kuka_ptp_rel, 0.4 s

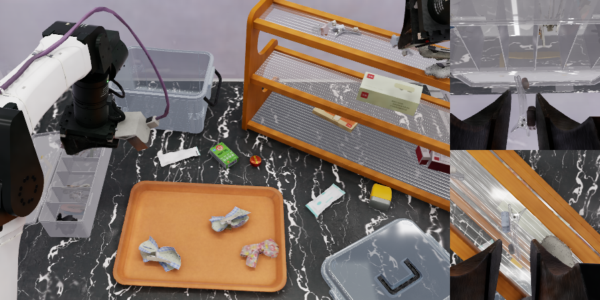R joints -5 121 147 -72 -14 -11, 492 -314 315, 69 16 -70, 21 -98 -2, 26. L joints -12 128 119 -84 -12 80, 419 287 122, -1 21 -98, -100 2 1, 22. Camera -115 -3 734, 65 0 -76, 1 -100 0

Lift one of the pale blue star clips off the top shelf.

R: PTP_REL {A1 -0.23, A2 -2.06, A3 -5.09, A4 3.09, A5 -0.52, A6 0.04}
R: GRIP(26.2)
L: GRIP(18.7)
